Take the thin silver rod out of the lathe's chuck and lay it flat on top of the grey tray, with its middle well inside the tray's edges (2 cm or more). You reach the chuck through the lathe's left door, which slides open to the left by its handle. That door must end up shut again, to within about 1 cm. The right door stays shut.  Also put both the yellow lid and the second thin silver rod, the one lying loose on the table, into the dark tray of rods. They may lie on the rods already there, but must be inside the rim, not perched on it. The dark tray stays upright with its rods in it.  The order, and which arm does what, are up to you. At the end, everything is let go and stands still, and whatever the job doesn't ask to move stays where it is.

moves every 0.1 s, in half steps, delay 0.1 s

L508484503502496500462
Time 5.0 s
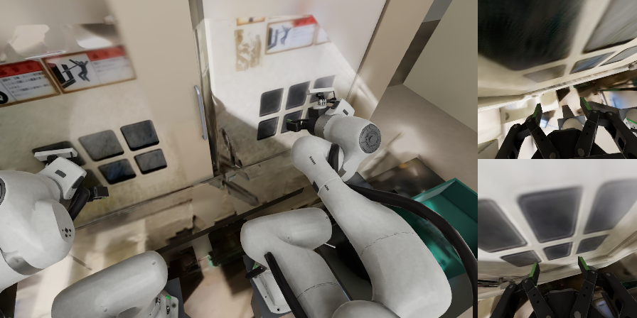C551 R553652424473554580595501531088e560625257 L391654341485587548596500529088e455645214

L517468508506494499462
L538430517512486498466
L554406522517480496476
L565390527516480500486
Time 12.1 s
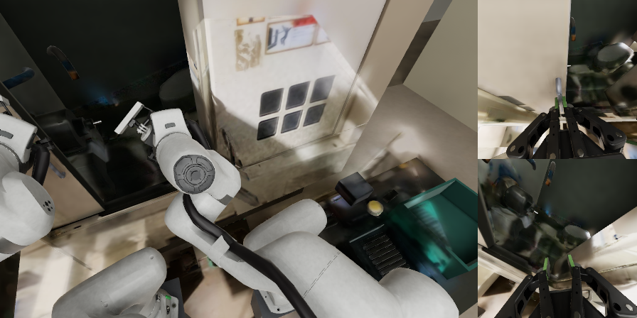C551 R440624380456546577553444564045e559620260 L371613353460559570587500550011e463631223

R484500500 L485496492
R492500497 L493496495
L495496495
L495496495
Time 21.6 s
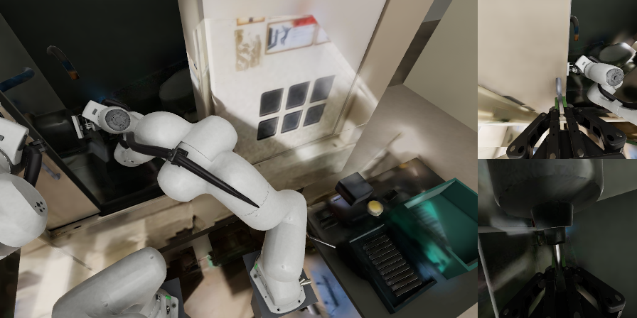C551 R355676449444555562476418552015e475612345 L369613352460559570587499550011e462630224

R523498507
R533498513
R535498513
R529494510
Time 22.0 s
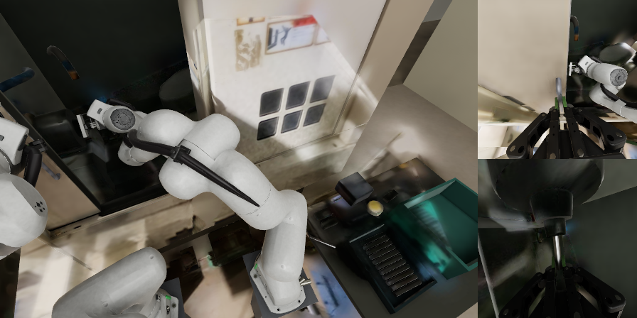C551 R360676451444555562476418552015e477610346 L369613352460559570587499550011e462630224

R527492510
R529492510
R527490510
R531490512
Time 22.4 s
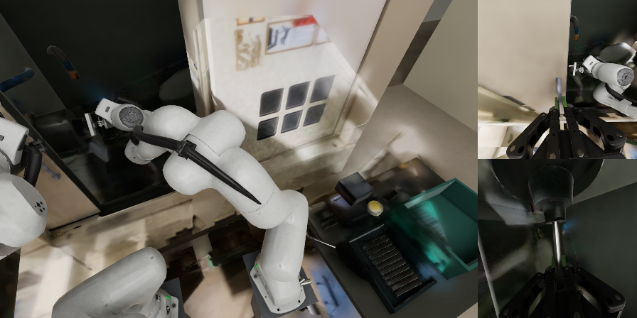C551 R366677454444556562476418552015e480608347 L369613352460559570587499550011e462630224

R534488515
R531486512
R525486509
R520476487504502503490
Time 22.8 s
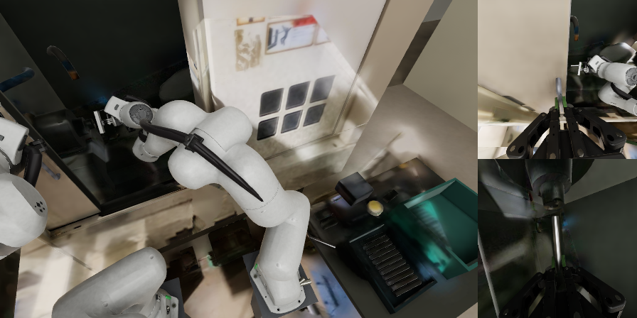C551 R372677457444556562476418552015e483606348 L369613352460559570587499550011e462630224

R520464469505506505490
R523450447505510505490
R530448446503510505490
R540444447505512505490
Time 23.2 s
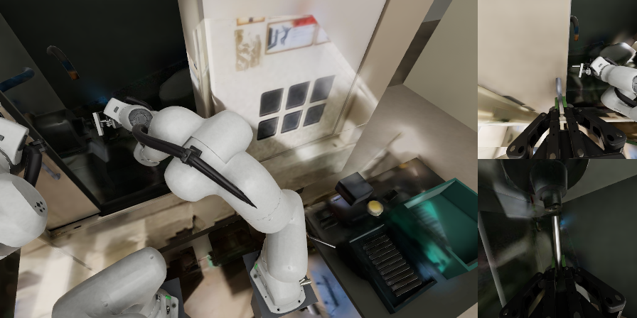C551 R376671450446553565479416551015e483602337 L369613352460559570587499550011e462630224

R542444443505512505490
R542440433507512507490
R542442433507512505490
R553444435505514505490
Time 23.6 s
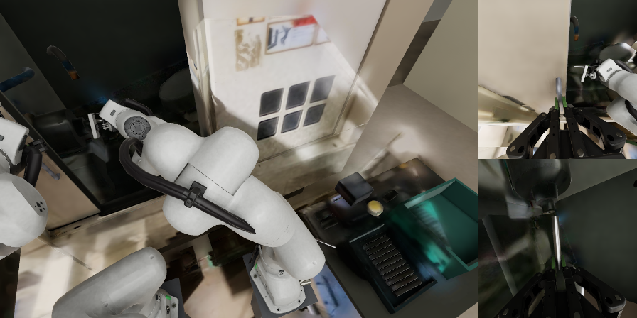C551 R384661437449548571486414549015e487598317 L369613352460559570587499550011e462630224

R558444431501516504490
R571448425497516504490
R579452424496516501490
R591462424492516501490
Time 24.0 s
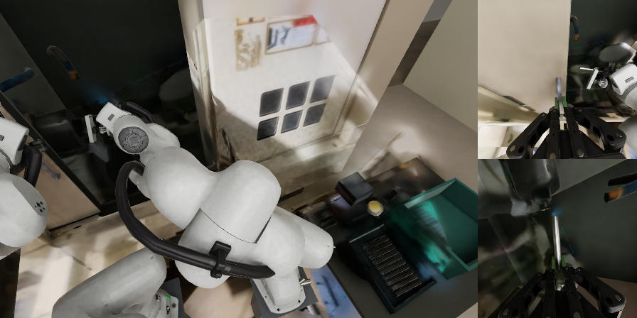C551 R396650423456547577493413549015e497598295 L369613352460559570587499550011e462630224

R599468425488516500490
R607476426484514500490
R613482429482512498490
R617486429478512497490 L504500503
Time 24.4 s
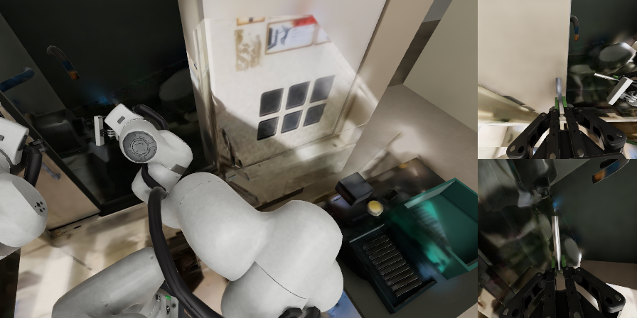C551 R416643408465553577499417556015e518600277 L369613352460559570587499550011e462630224

R619488430476512497490 L510500503
R616488431476512497490 L525500509
R616490431478512497490 L537500513500504500490
R616494437478514497490 L554500522500506500490
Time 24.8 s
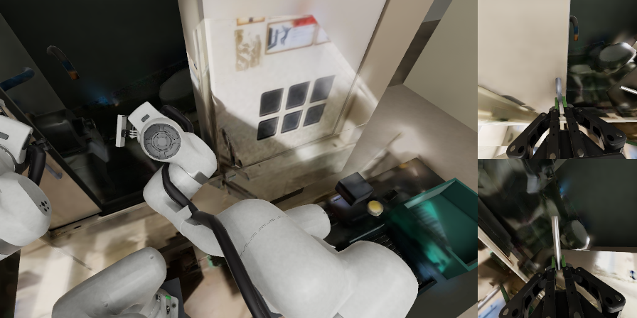C551 R441640394473565571505427568015e541608265 L371613353459559570586500550011e463631223

R617498441476516499490 L563500525500508498490
R615504453476520501490 L579500531500508498490
R614508461476522501490 L588500534500510498490
R615516471477524503490 L598500538502510498490
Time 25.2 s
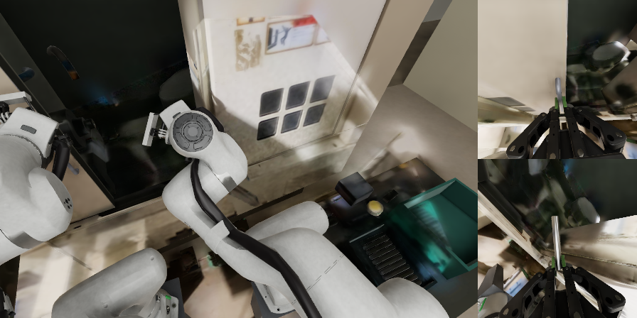C551 R466639382483576563516439578015e555623256 L383613357461559571588501548011e463633222

R618518478477526505490 L603498540502510498490
R620524490477530505490 L603498540500510498490
R620528496475534505490 L603498540500510498490
R618534508475538507490 L601498540500510498490
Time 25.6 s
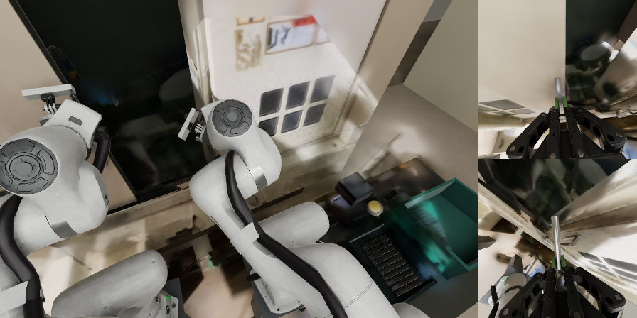C551 R491643379493585552536453581015e557633251 L403613365465558573590501543011e462636220

R619538514477540507490 L599498540500510498490
R620542523477542507490 L601498540500512498490
R620546525477542509490 L603498542500512498490
R619546529474542511490 L603498542500510498490
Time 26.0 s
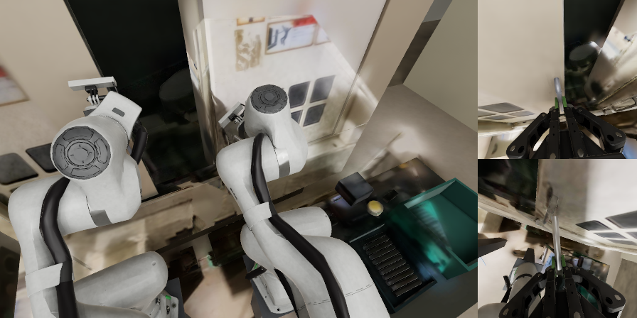C551 R516651382502592538563469571015e547632249 L422613372469558575593501538011e461634221

R619546529476542511490 L605498543500510498490
R617546528477540509490 L603498542500510498490
R617548528479538509490 L603498542500512498490
R615552528481532509490 L603498542500512498490
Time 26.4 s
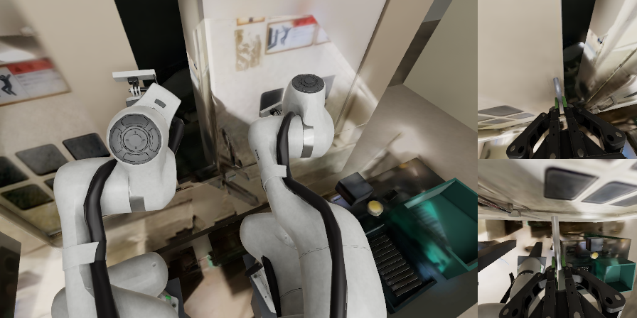C551 R539660386504597523583483553015e536621253 L439612378472559576594501534011e461630223

R616554526485528508490 L603498542500512498490
R612558523489522507490 L597498542500510498490
R612562523491518507490 L590498539500508498490
R610566521493510507490 L571500530
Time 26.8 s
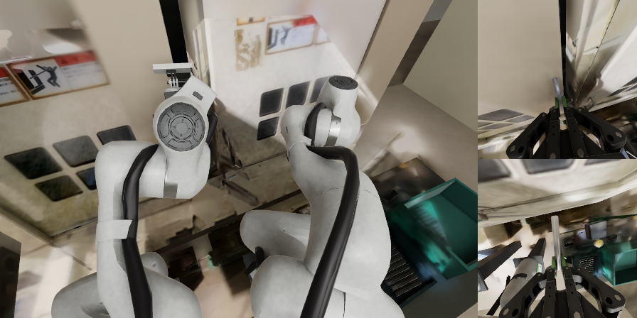C551 R566673391502599510595494532015e531604269 L460612386477559578596501527011e463624227

R610570521495506507490 L553500525
R606574519499502506490 L534500517
R605578516501498504490 L524500513
R605582514505492505490 L517500510
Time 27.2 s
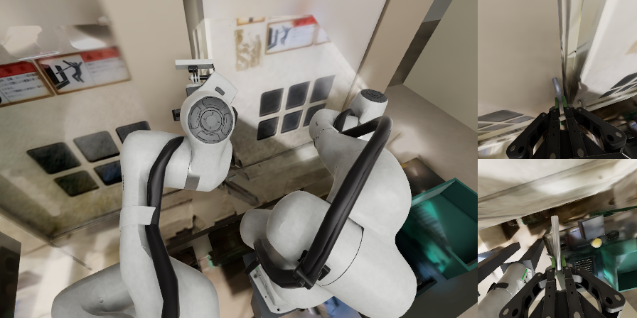C551 R589688395499600508596499527015e537593286 L470612390478559578596501526011e465622231

R605584516507488505490 L515500510
R601582516507488505490 L511500508
R597580517506488503490 L507500507
R589572516508490503490 L505500507
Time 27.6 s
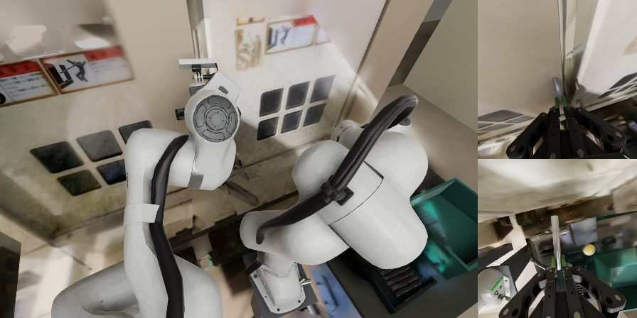C551 R611705397496599513594500534015e546588306 L471612391478559578596501527011e466622231

R585570514508490503490 L505500507
R567558511505492505490 L505500507
R547536512502494500490 L505500507
R546536514504492501490 L503500506
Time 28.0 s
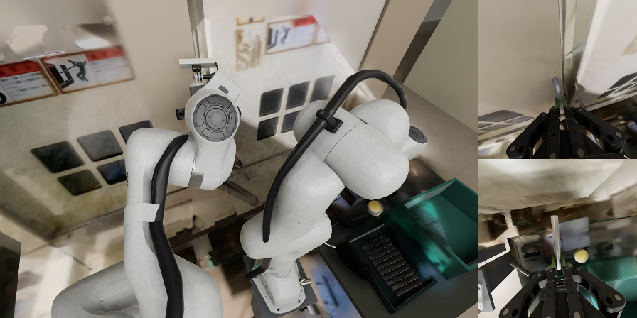C551 R626718399493598516592500539015e549588334 L471612391478559578596501526011e466622232

R559546508508492503490 L501500504
R578558505507492505490 L501500504
R553546513504494503490 L501500504
R530524516504496503490 L501500504
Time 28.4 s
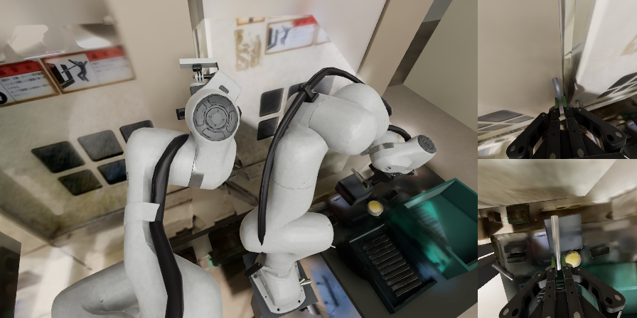C551 R638727400491598519590500543015e549596360 L472612391479559578597501526011e466622232

R511506506 L501500504
R504506501 L501500504
R500504502 L501500504
R497504504 L501500504
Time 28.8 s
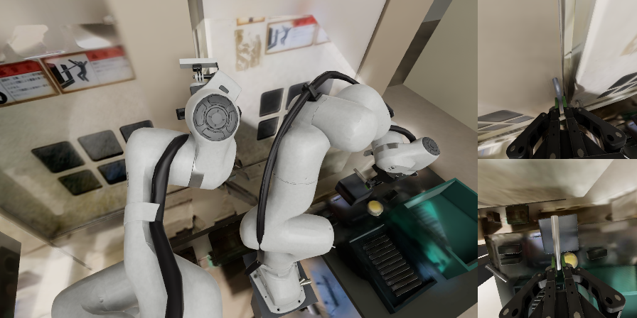C551 R641729400490598520590501544015e552599363 L472612391479559578597501526011e466622232

L501500504
L501500504
L501500504
L501500504
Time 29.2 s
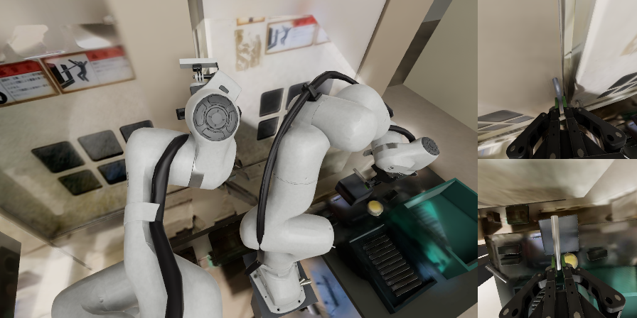C551 R641729401490597520590501544015e552599364 L472612391479559578597501526011e466622232

L501500504
L501500504
L501500504
L501500504
L501500504
R503514505 L501500504500502500540
R505528509500498498490 L501500504500502500540
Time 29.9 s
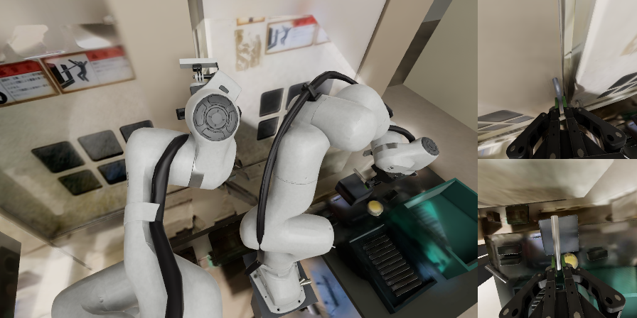C551 R641730401490597520590500544015e552599365 L472612391479559578597501526011e466621232

R510548514 L499498504500502500538
R512556518 L496494497502500500528
R510548514 L499494494502500500519
R507536505 L501498494500500500510
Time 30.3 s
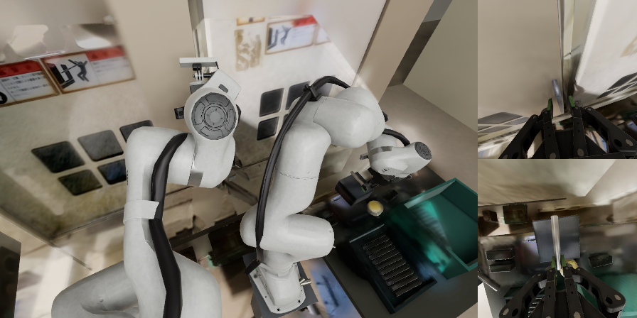C551 R642738403490598520589500545015e555604370 L472612392479559578597500525040e465621232

R504516503
R502510500
R502504500
hold
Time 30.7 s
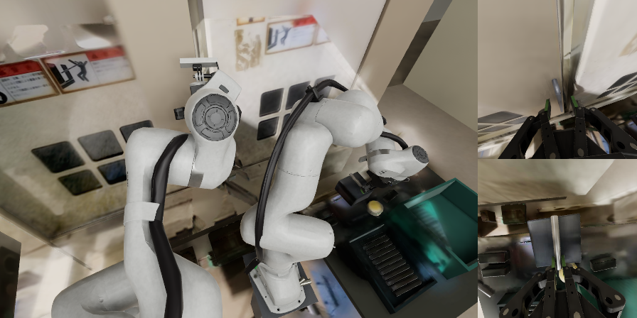C551 R643743404490598520589500545015e557607373 L472612391479559578597501525050e466621232

hold
hold
R500498500502500500526 L502490488
R500498500502500500526 L505482476
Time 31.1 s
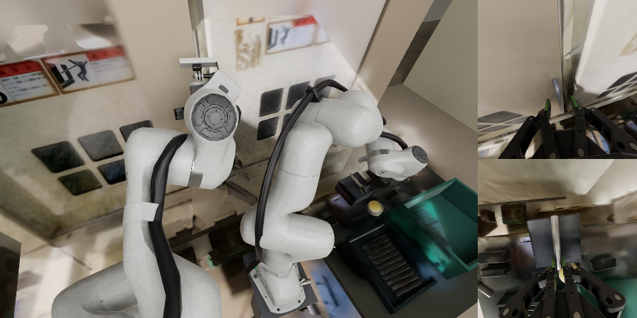C551 R643743404490598520589500545015e557607373 L472612391479559578597500525050e465621232

R500498500500500500525 L497466449500498500538
R498500500500500500516 L485460433500496500538
R498500500498500500508 L445466430498492500534
R500498498 L415478440496490499525
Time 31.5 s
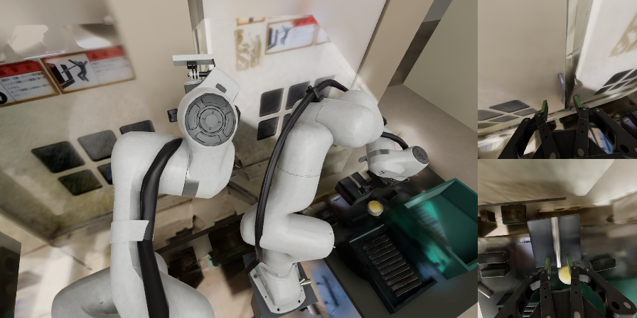C551 R643743404490597520589499545040e557607372 L470605380478559578596500527067e463625227

R500472500 L407488455496490499516
R500450500 L423488457496492499507
R512436487494498497540 L452492467498494502500
R524444469487496494540 L469494480500496502500
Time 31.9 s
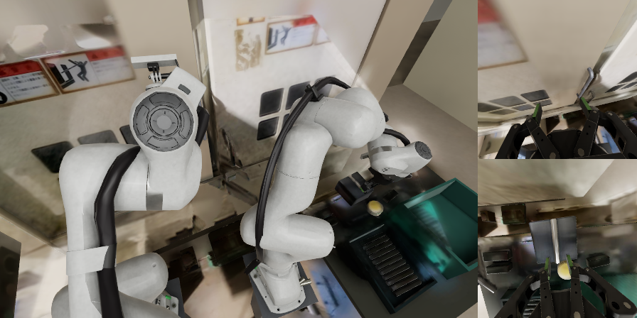C551 R643738405491598520589499545041e556605370 L454602372474561574594500533088e461629223

R547488452475494489540 L489500494
R560522446468492485536 L494500497
R553536455474494486528
R534522476485496492519
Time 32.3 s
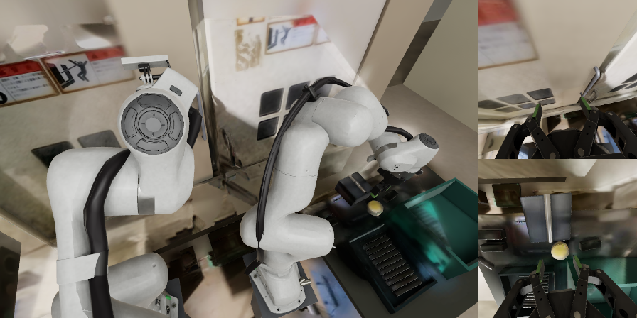C551 R653735394499600502587500550073e555605372 L450601369472562574594500535088e460630222

R513500494496498497511
R505498495
hold
hold
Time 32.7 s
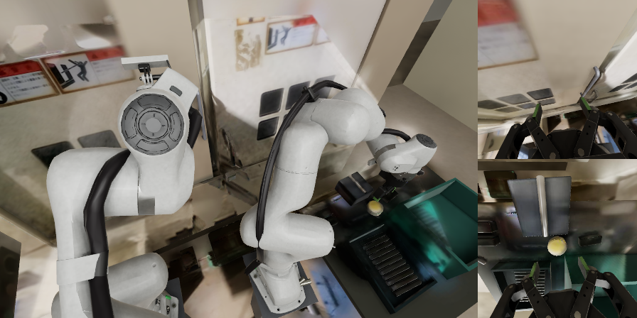C551 R656736392502600498586499551088e556609375 L450601369472561574594500535088e460630222

hold
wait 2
R503518496
R505538495496500497500
R507568493495500495500
